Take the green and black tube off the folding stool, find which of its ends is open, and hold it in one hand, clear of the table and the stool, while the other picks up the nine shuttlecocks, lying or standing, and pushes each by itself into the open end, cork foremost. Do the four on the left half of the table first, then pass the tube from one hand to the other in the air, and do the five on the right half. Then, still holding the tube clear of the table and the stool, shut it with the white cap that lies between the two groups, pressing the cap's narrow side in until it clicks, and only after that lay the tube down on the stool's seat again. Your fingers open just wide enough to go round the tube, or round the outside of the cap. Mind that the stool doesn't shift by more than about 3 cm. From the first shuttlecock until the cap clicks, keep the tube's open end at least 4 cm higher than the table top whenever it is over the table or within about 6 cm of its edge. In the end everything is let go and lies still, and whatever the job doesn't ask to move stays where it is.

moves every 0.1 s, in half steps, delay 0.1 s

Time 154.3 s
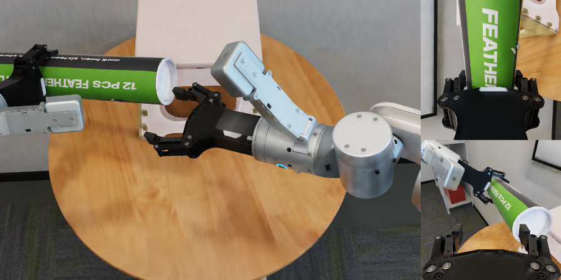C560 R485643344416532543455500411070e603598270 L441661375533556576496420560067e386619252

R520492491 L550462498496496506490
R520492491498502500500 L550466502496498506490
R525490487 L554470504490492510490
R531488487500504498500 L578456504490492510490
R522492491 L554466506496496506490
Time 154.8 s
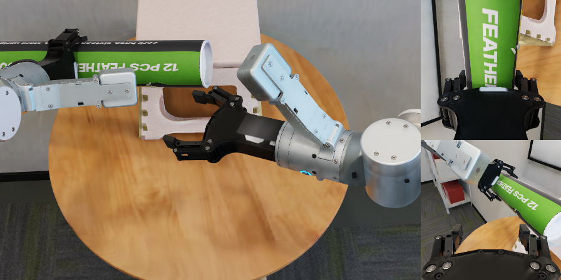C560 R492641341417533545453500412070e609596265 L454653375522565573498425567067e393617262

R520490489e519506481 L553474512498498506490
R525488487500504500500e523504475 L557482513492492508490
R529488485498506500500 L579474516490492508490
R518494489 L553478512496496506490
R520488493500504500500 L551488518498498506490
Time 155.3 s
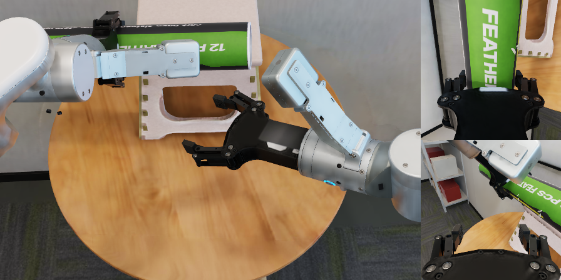C560 R498638338419534547450500413070e614596259 L468648378513570570498430571067e406613274

R525486487500504498500 L555500526494494506490
R529484485500506498500 L575498529494494506490
R518488491 L549496518496496504490
R518488489500504500500 L547502520496498504490
R525486487498506498500 L551508530496496506490
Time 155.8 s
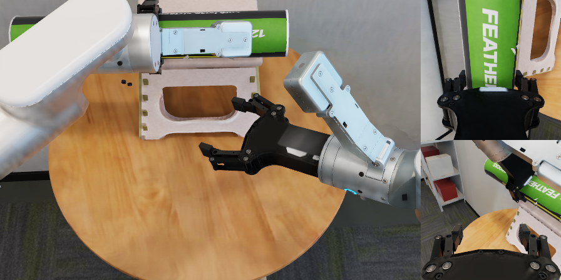C560 R503636335421535550446500416070e618594253 L481648383506574567499433574067e421609283

R529482487498506498500 L569508531494496506490
R518486493 L547504520
R520486491502504500500 L539516520498498502490
R527484485500506498500 L537536530498496504490
R529482485500506498500 L545542528496496504490
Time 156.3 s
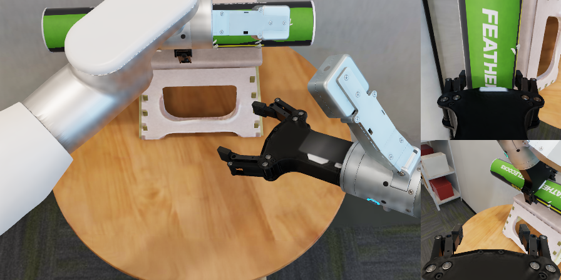C560 R510634332424537553443499418070e622593246 L492651390501576565499435576067e438606287

R535476484500508500500 L529534513
R543476480500510498500 L510520502
R547474478500510498500 L502514498
R545472478500510498500 L502510498
R547472478500510498500 L504508498
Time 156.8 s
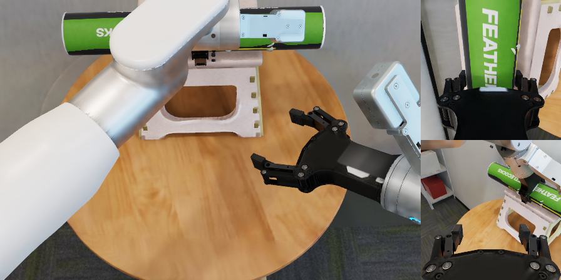C560 R520629326429540558436499423070e626592234 L496657393499577564498436577067e449607286

R545472478500510498500 L502506498
R545474478500510498500 L502506498500500500514
R547472478500510498500 L502506498498500500505
R527480487500506498500 L502504496
R508490498 L504498494
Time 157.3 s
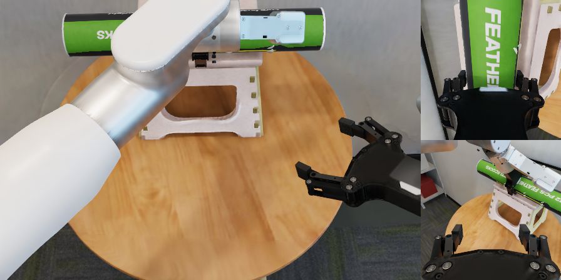C560 R531624321435542563430499429070e629593221 L496657393499577564498436577070e449607286

L503486486
L499478482
L495462470
L492448460
L492444460
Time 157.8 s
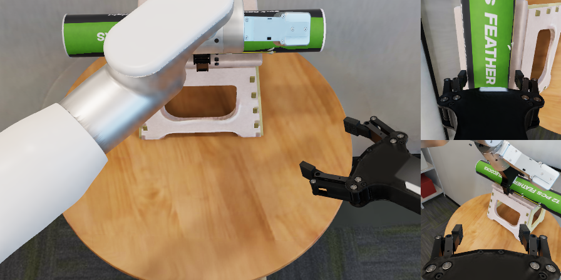C560 R532623320436543564430500429070e630593220 L497652387499578563498437577070e444606287

L484446459e444464501
L476448457e440460499
L472450463
L483468477
L485478481
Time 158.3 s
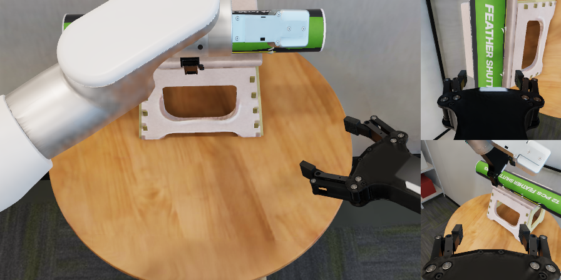C560 R532623321436542564430500429070e630593220 L493640377499577564498436577070e431599287

L483480479
L485478481
L487482485e478470495
L489486486e482468495
L486482493
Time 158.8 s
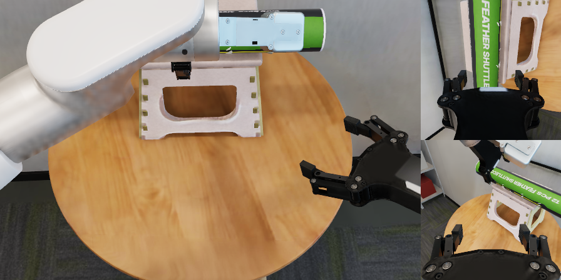C560 R532623321436542564430500429070e630593220 L491636372500577563498437577070e426595286

L490486492
L492490490
L492490490
L494492492
L496496496e494482496
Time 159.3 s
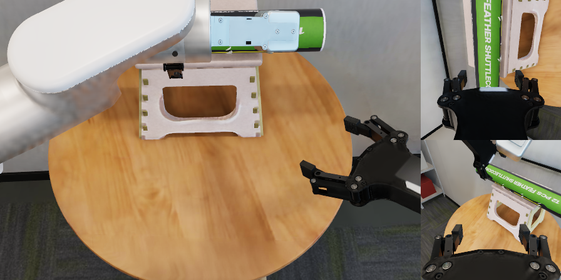C560 R532623321436542564430500429070e630593220 L489633370499577564499436577070e423591285

Le496484498
L494496502
L496498502
hold
hold
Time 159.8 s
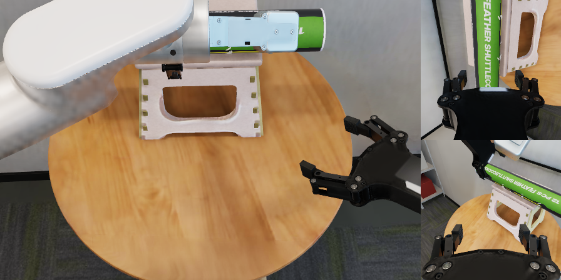C560 R532623321436542564430500429070e630593220 L488633369499577564499436577070e423589284

hold
hold
hold
hold
hold
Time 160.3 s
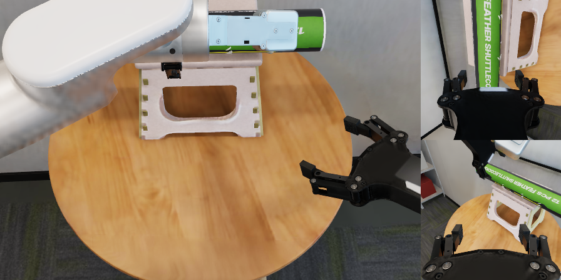C560 R532623321436542564430500429070e630593220 L488633369499577564498436577070e423589284

hold
hold
hold
hold
hold
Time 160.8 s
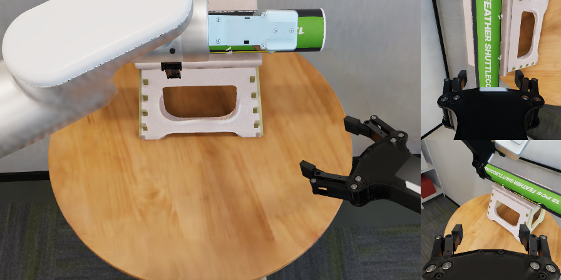C560 R532623321436542564430500429070e630593220 L488633369499577564498436577070e423589284

hold
hold
hold
hold
hold
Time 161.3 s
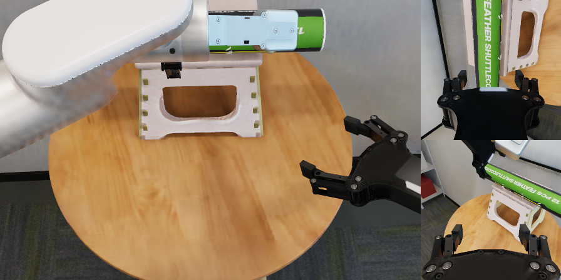C560 R532623321436542564430500429070e630593220 L488633369499577564498436577070e423589284

done
